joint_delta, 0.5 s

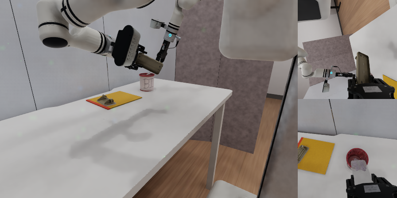R joints 64 70 28 82 68 -52 -127, 461 -201 156, 38 3 -93, 18 -98 4, 54. L joints -29 -94 94 40 60 92 34, 332 109 219, 7 -96 -27, 21 28 -94, 47. Camera -87 619 287, 57 -76 -32, -80 -60 0

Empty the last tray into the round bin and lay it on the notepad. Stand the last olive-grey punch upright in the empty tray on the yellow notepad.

R505484437477466594154460 L500500500500500500500456
